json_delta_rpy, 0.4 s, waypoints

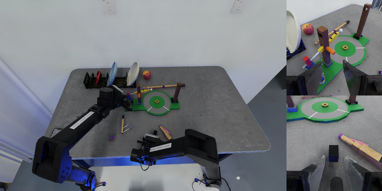R 228 -39 34, 83 -26 -49, -30 -95 0, 36. L 398 105 190, 64 -61 -47, -69 -72 -1, 37. Camera -106 49 832, 63 -3 -78, -4 -100 1

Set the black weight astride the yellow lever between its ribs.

{"right": {"position": {"x": 10.3, "y": -1.3, "z": -6.8}, "rotation": {"roll": 0.3, "pitch": -0.2, "yaw": 0.4}, "grip": 0.39}, "left": {"position": {"x": -0.1, "y": 0.1, "z": -0.2}, "rotation": {"roll": 0.0, "pitch": 0.0, "yaw": -0.1}, "grip": 0.42}}
